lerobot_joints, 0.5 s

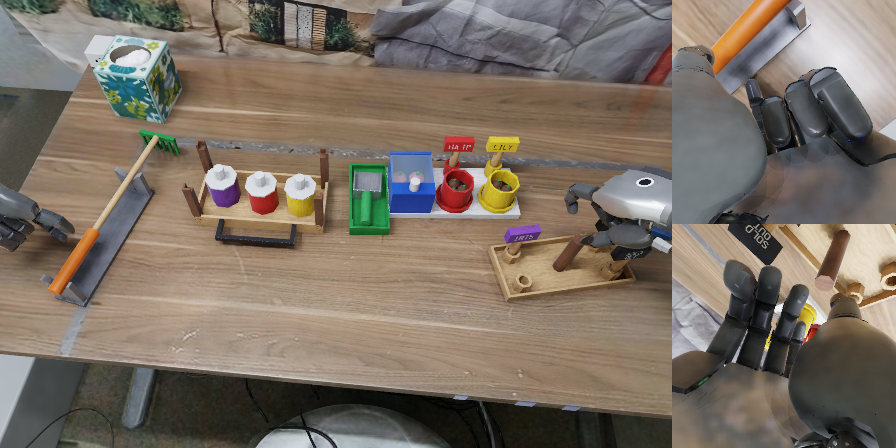R joints 53 -78 -143 -103 -18 7 -7, 562 -279 130, 2 50 -86, 94 29 19, 40, tips -71 138 237, -72 189 234, -92 134 186, -105 129 162, -108 128 139. L joints -36 69 130 -55 -62 24 -34, 476 550 78, -26 -72 -65, 11 64 -76, 39, tips -74 136 220, -73 188 220, -36 153 135, -15 153 131, 1 157 123. Camera 98 48 786, 54 7 -84, 12 -99 0
{"right_j1.pos": 53.1, "right_j2.pos": -78.4, "right_j3.pos": -142.7, "right_j4.pos": -103.0, "right_j5.pos": -18.1, "right_j6.pos": 7.1, "right_j7.pos": -6.8, "right_grip.pos": 42, "right_thumb_x.pos": -70.7, "right_thumb_y.pos": 137.9, "right_thumb_z.pos": 236.8, "right_index_x.pos": -72.0, "right_index_y.pos": 189.1, "right_index_z.pos": 234.5, "right_middle_x.pos": -91.7, "right_middle_y.pos": 133.9, "right_middle_z.pos": 185.8, "right_ring_x.pos": -105.0, "right_ring_y.pos": 129.2, "right_ring_z.pos": 162.1, "right_little_x.pos": -107.6, "right_little_y.pos": 127.6, "right_little_z.pos": 139.4, "left_j1.pos": -35.6, "left_j2.pos": 68.8, "left_j3.pos": 130.2, "left_j4.pos": -55.2, "left_j5.pos": -62.3, "left_j6.pos": 24.2, "left_j7.pos": -33.9, "left_grip.pos": 42, "left_thumb_x.pos": -74.3, "left_thumb_y.pos": 135.9, "left_thumb_z.pos": 219.7, "left_index_x.pos": -72.9, "left_index_y.pos": 187.8, "left_index_z.pos": 220.4, "left_middle_x.pos": -35.6, "left_middle_y.pos": 153.1, "left_middle_z.pos": 135.0, "left_ring_x.pos": -15.0, "left_ring_y.pos": 153.1, "left_ring_z.pos": 130.5, "left_little_x.pos": 1.4, "left_little_y.pos": 157.3, "left_little_z.pos": 122.9}

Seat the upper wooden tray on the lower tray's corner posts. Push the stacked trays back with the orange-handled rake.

{"right_j1.pos": 55.2, "right_j2.pos": -79.3, "right_j3.pos": -147.9, "right_j4.pos": -103.1, "right_j5.pos": -19.3, "right_j6.pos": 6.8, "right_j7.pos": -10.7, "right_grip.pos": 44, "right_thumb_x.pos": -70.7, "right_thumb_y.pos": 137.9, "right_thumb_z.pos": 236.8, "right_index_x.pos": -72.0, "right_index_y.pos": 189.1, "right_index_z.pos": 234.5, "right_middle_x.pos": -91.7, "right_middle_y.pos": 133.9, "right_middle_z.pos": 185.8, "right_ring_x.pos": -105.0, "right_ring_y.pos": 129.2, "right_ring_z.pos": 162.1, "right_little_x.pos": -107.5, "right_little_y.pos": 127.6, "right_little_z.pos": 139.1, "left_j1.pos": -35.6, "left_j2.pos": 68.8, "left_j3.pos": 130.2, "left_j4.pos": -55.2, "left_j5.pos": -62.3, "left_j6.pos": 24.2, "left_j7.pos": -33.9, "left_grip.pos": 44, "left_thumb_x.pos": -74.3, "left_thumb_y.pos": 136.0, "left_thumb_z.pos": 219.7, "left_index_x.pos": -72.7, "left_index_y.pos": 187.5, "left_index_z.pos": 220.4, "left_middle_x.pos": -35.7, "left_middle_y.pos": 153.1, "left_middle_z.pos": 134.9, "left_ring_x.pos": -15.0, "left_ring_y.pos": 153.1, "left_ring_z.pos": 130.5, "left_little_x.pos": 1.4, "left_little_y.pos": 157.2, "left_little_z.pos": 123.0}
